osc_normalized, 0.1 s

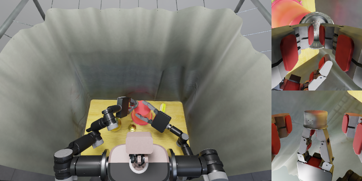R 476 -24 274, 59 81 0, -62 45 -64, 106. L 504 33 292, 52 -37 -77, 79 -14 60, 26. Camera -108 10 1445, 55 0 -84, 0 -100 0

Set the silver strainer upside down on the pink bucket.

[0.000, 0.000, 0.000, 0.000, 0.000, 0.000, -1.00, -0.001, -0.012, 0.005, -0.004, -0.004, -0.006, 0.19]
